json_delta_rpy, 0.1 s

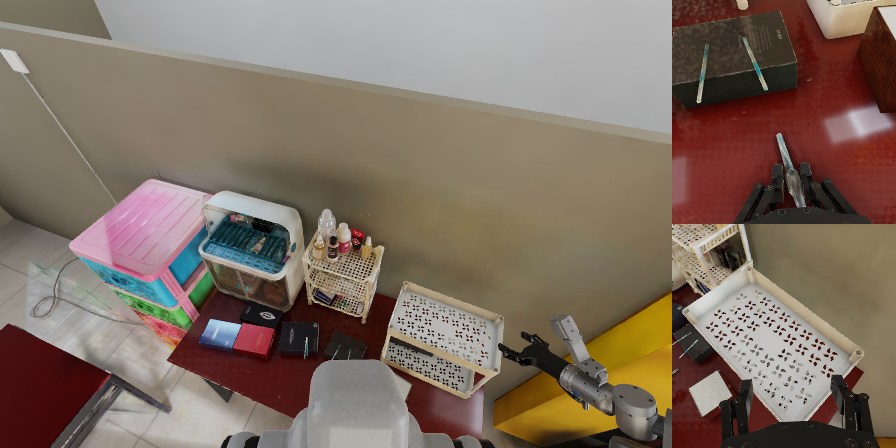R 263 -428 481, 74 33 -58, 41 -91 0, 72. L 238 25 16, 70 -43 -58, -53 -85 0, 17. Camera -63 48 1273, 68 0 -73, 2 -100 1

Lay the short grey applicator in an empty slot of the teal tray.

{"left": {"grip": 0.07}}
